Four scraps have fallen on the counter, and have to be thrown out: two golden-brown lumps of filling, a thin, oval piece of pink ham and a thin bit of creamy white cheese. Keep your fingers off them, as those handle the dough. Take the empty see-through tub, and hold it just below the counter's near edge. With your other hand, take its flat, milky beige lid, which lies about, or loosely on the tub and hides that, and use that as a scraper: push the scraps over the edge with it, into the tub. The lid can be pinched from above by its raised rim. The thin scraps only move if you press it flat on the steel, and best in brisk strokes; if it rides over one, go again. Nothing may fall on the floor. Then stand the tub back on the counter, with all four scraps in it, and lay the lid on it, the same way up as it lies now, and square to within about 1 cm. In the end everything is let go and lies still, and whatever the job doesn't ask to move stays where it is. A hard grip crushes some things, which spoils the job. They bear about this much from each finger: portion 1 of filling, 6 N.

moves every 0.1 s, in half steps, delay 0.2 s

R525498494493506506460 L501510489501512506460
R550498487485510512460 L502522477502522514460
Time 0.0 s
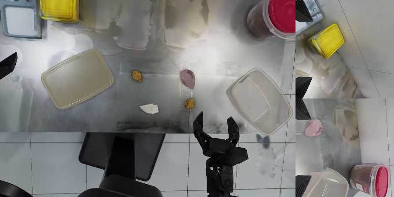C597 R570679223516558580598501480103e539609095 L413648281553559561575500434104e409628165

R593486484476518519460e548542525 L502544458500538525460
R623480481469524524462e569576559 L503554446502550531460e439442470
R650468482466524521479 L501564438501556535469e431434474
R661466483465528524488 L497568433499558537478
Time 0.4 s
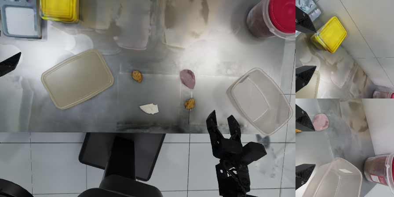C597 R579681218513572568595512470063e544614099 L414652276557564552559511420063e406625163

R669464483462532528500e702552636 L501568432499560537489
R686462475459532531500e764460587 L502566435501558537500
R701458461448536540500e800374559 L502564435501558537500
R730448447439542545500e816308565 L502562435501558537500e459460509
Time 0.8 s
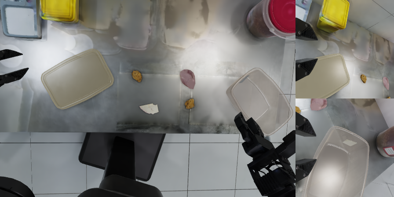C597 R599681215509586550587518454047e563627116 L415664263555578530517524404038e395615160

R739446442437546545500e791280580 L502560437501560537500
R738448439436548539500e749266601 L502560435501562537500
R701474448450542523500e670316597 L502560437501560535500
R649508460467530507500e592384575 L503558439503558534500
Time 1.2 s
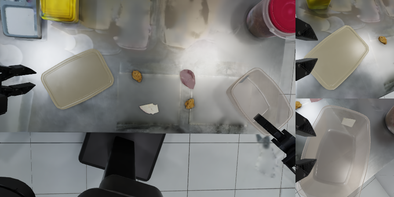C597 R621679211489596526574526438047e599609125 L415678250538592509463524410037e387608162

R562540478485512500500 L505556441503560534500
R502554493 L507554438503560534500
R499528502 L509548446504554530500
R499508504 L510542452502546524500
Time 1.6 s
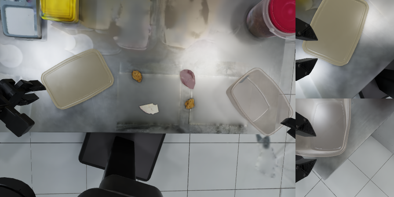C597 R640683205489599513565517425047e615592135 L414689239517599501429513431037e384605164

Re506482500 L508552467500530516500
Re508478500 L509564479500518508500
R500500494 L506562492499508504500
R497502497 L506554499
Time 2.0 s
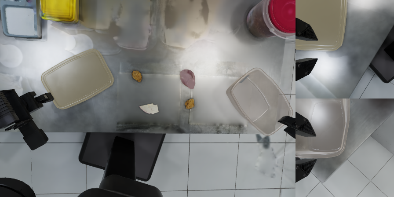C597 R640685206489598514564518425047e615593136 L415699231501600500411501454037e384605164

L505530503
L503508503
hold
hold
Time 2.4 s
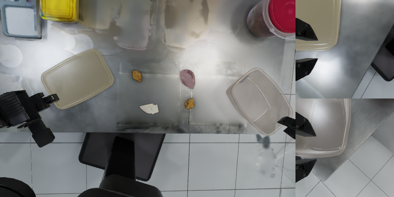C597 R640685205489599513564517425047e615591136 L416708230500600499410499456037e386609166

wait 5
R500502498 L500504500
R501504498 L500506498
R503504497 L501508498
R501502498 L501510498
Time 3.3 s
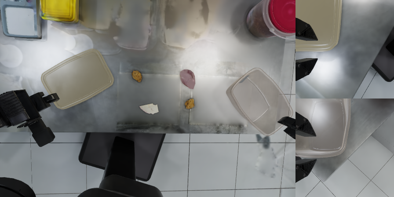C597 R640685206489598513564517425047e616591136 L416708231500600500410500456037e386609166

R501502498 L501510498
R501504498 L501508498
R501504498e505490503 L501508498
R501504498e505488503 L501510498
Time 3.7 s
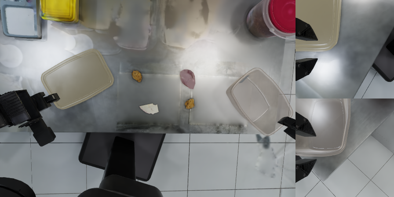C597 R640685205489599513564517425047e616591136 L416710231499600500410499456037e386609166

R503504495 L503510497
R501504496 L503510497
R503504497 L503510497
R503504497 L501510498
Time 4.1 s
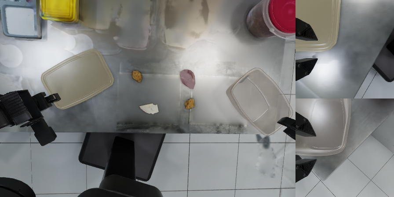C597 R640686205489598513564518425047e616590136 L416711231499600500410499456037e386610167

R501504498 L501508498
R502504500 L501508498
R501504498 L503510497
R501504498 L503510497
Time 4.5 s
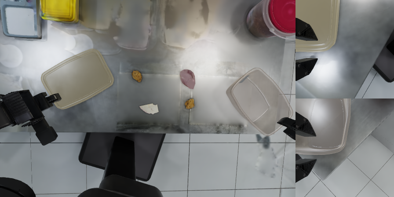C597 R641687204489599513564517425047e616590136 L416713230499600500410499456037e387610167

R500500500 L500500500
L500500500
L500498500
L498500499
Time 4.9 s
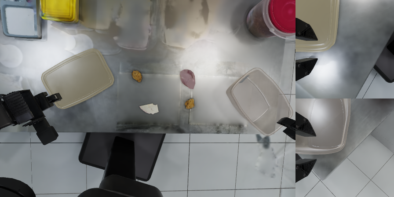C597 R641687204489598514564518425047e616590136 L417713231500600500410500456037e387611167

hold
R502520500 L500498498
R502538500 L500496498
R496544501 L498496499
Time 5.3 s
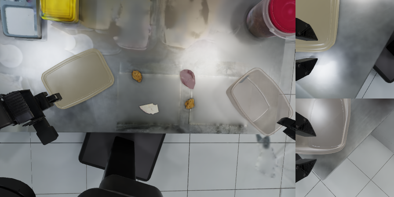C597 R641688204489599513564517425047e616590136 L417713231500600500410500456037e387611167

R497538503
R497520503500500502460 L500498498500500500463
R499506502500500502460 L500500498500500500463
R500498502500500500463 L500500498500500500473
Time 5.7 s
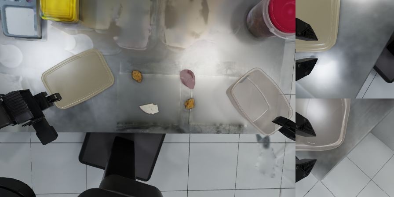C597 R641696204489599513564517425038e615595138 L417713231500600500410500456028e387611167

R500500500500500500482 L500500498500500500487
R500500500500500500493 L500500498500500500487
R500500500500500500493 L500500500500500500487
R500500500500500500493
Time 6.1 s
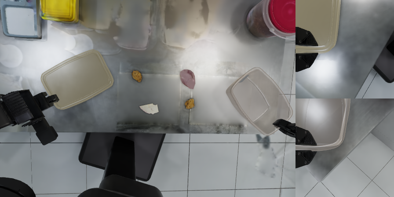C597 R641695204488598513564517425008e615594138 L417713231500600500410500456014e386610167

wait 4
R500474500 L500476500
R500450498500498500493 L500450500
R490446492501486498493 L516448506
R473458482500474498493 L532458510
R443480469498458500493 L571476525502504501490
R430494462498446500493 L603490538
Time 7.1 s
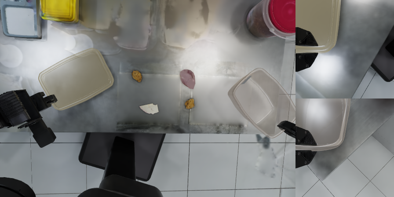C597 R639687204488598513569518429008e616590136 L418705231499600499411499455014e386610166

R412500456500436502493e494478469 L634496548505504497490
R406498456500432502493e493476465 L643496556507504496490
R399500437498436500493 L651496558505504497490
R394500426499442502493 L652494560505504497490e574576578
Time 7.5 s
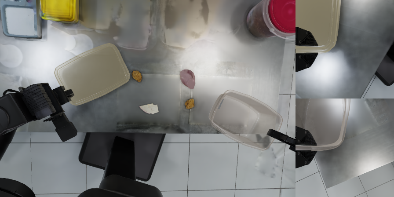C597 R626686197485599508591517462008e615586130 L437703237497600500410497457014e392619173

R392500408499464502493e453498415 L652494560507504496490e579568583
R394500393499480502493e440486402 L647494559506504499490
R408504385499492502493 L648494555503504497490
R414500392 L649492559505504497490
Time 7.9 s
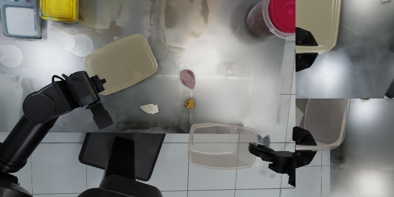C597 R607685182484599502598516494008e608585117 L464703247496600503409498458013e407634186

R436516419 L647492557506504499490e594526593
R452532442e478466471 L651490556506504499490e592512600
R474570470e512488507 L644490560506506500490
R486602479 L645490558506504499490
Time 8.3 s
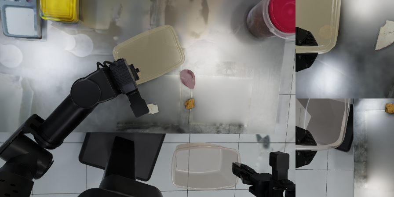C597 R593688165483599502599517496008e596583101 L492703256496600505408498460013e428641201

R493628487 L640488553e602480585
R495638497 L634488548504504499490e597468589
R495636497 L601490546507506502490
R498630500 L581492535
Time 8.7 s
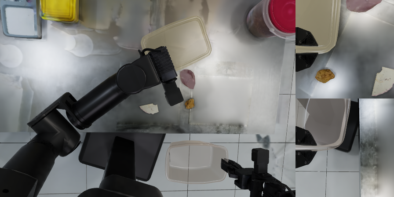C597 R591709162483599502598517496008e599585106 L518703265496600507408499461013e447640216

R498598509 L544510520
R496572516 L521524509e505484534
R495534545 L503520503e486488535
R492510564 L492506510
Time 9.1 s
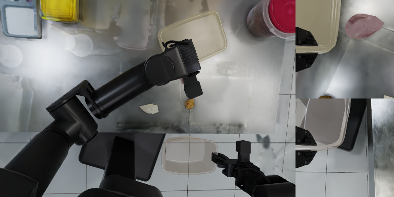C597 R591732160483599500598517497008e600599114 L532704270496600508407500463013e459635224

R496498573 L496498509
R498496565
R499498535 Le489492521
R500498516 Le489492521
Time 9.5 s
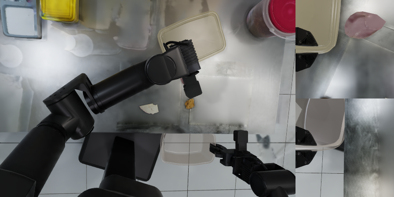C597 R589734171483598501598517496008e599606119 L531706271495599509407499463013e457634228

L496496509
hold
L503500495
L501502496
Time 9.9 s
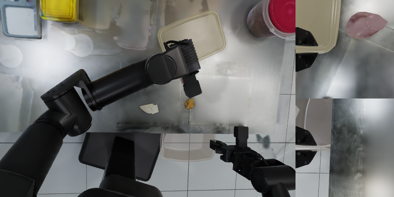C597 R590734174483598501598517497008e599608121 L531706272495599510407499463013e456633230

hold
hold
hold
hold
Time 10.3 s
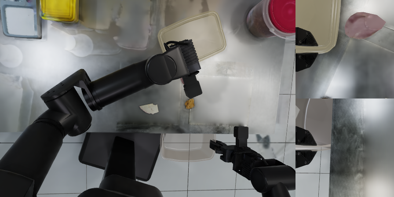C597 R589734174483598501598517496008e599608121 L531706271495599509407499463013e456633230

hold
L500512502496498501490
L503526503490498502490
L503530503490498502490
L503522505492500500490e507482529
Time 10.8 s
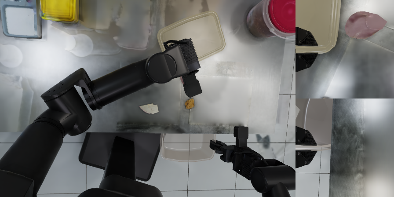C597 R589734174483598501598517496008e599608121 L531708271495600507407498463013e457632231

L500520502491500498490e498482532
L498514499498506500490
L502510485500510502490
L509508471500514502490
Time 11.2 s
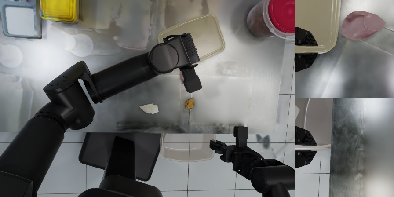C597 R589734174483598501598517496008e599608121 L532712271496600501407497463013e459630235

L510508466499516502490e499494511
L511508462499516502490e499492513
L505508470500516502490
L500506477500510502490
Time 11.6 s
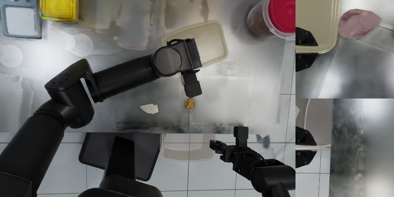C597 R589734174483598501598517496008e599608121 L535713267496600501404497471014e459629236

L500508475499508502490
L500508469499512502490
L503508462499516502490e496494509
L504508458499516502490e497492511
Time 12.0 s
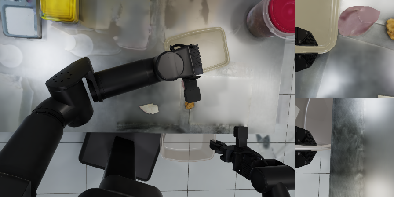C597 R589734174483598501598517496008e599608121 L536713264496600503403496478014e459628237

L500508467500516502490
L498508469499514502490
L498508468499514502490
L498508461499516502490
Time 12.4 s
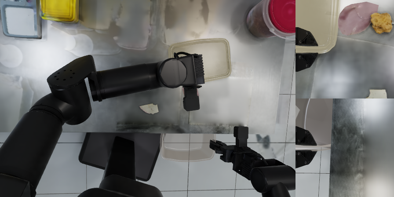C597 R589734174483598501598517496008e599608121 L538713257496600503401496489014e459627238

L497508457499516502490
L498508459499514502490e500496506
L498508459499516502490e500494508
L495508466500516502490
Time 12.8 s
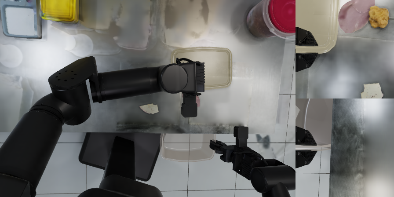C597 R589734174483598501598517496008e599608121 L539713252496600503400496497014e459627238

L493506465499510502490
L491508463
L490508461
L492510461
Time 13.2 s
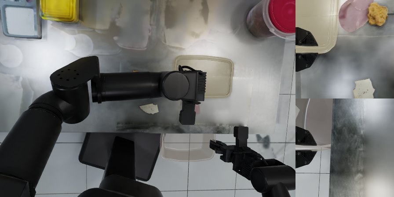C597 R589734174483598501598517496008e599608121 L540713246496600503400496505014e459627239

L491510459e497504497
L491510457e498502499
L488510460
L488510462499504504490
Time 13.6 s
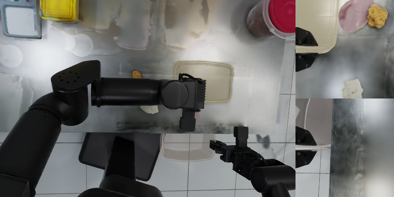C597 R589734174483598501598517496008e599608121 L540713240496600503400496505014e458628238

L488510468
L489508466
L490508459
L489508455
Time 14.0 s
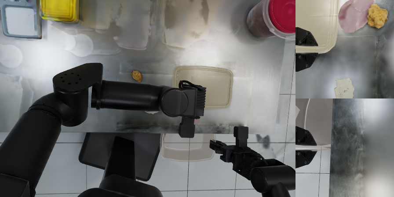C597 R589734174483598501598517496008e599608121 L539713235496600504400495506014e458629237

L490508455
L488510452
L488512447e500504494
L490514455e503500497
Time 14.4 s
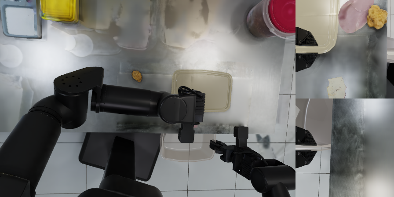C597 R589734174483598501598517496008e599608121 L539713230495600504400495505014e458630235

L490512459
L487510464
L486510462
L487508458
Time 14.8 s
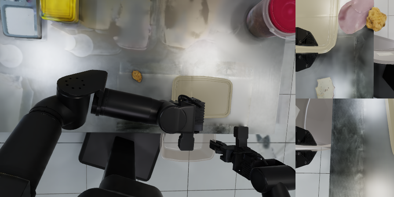C597 R589734174483598501598517496008e599608121 L539713224496600504400496505014e458630234

L486508454
L488508454
L489508455
L489508455e506502492
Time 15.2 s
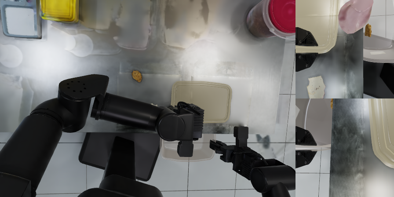C597 R589734174483598501598517496008e599608121 L538713219496600504400495506014e458632232

L489508455e506502492
L489506457
L490506470
L489506466
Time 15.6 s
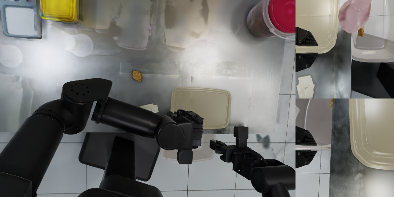C597 R589734174483598501598517496008e599608121 L538713213496600504400495506014e458632231

L489508466
L490506461499502504490
L490508468
L491492480
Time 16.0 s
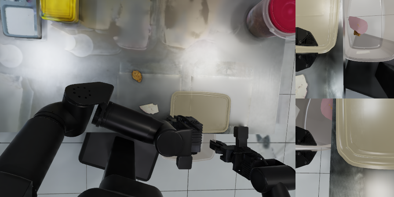C597 R589734174483598501598517496008e599608121 L537713208495600504400495506013e459633229

L492474492
L498460507e500488525
L504456522e501482535
L502472522
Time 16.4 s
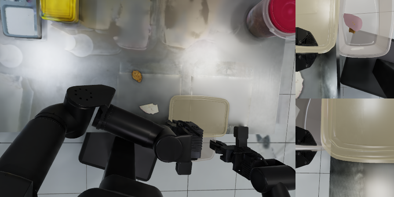C597 R589734174483598501598517496008e599608121 L535709205493600502400493507013e459633229

L501494510
L500506502
L500508500
L500500500
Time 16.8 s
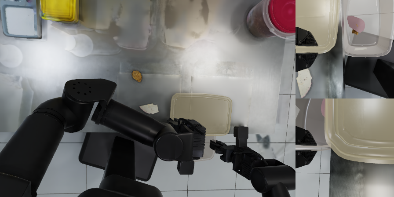C597 R589734174483598501598517496008e599608121 L536706208494600503400493507013e459631232

L500500500
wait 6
L492494525
L483490548502498500490
R473500501 L468482591504496499490
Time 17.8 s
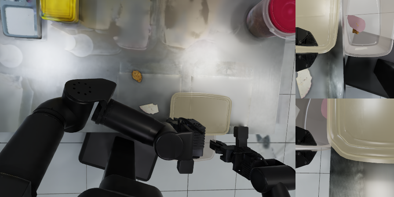C597 R589734174483598501598517496008e598608121 L535706208493600503400493507013e458631233

R449500503 L457478614502496500490
R414500504 L439482633506494499490
R399500501 L426488631508494500490e419456562
R389500502 L412496622506494500490e413452555
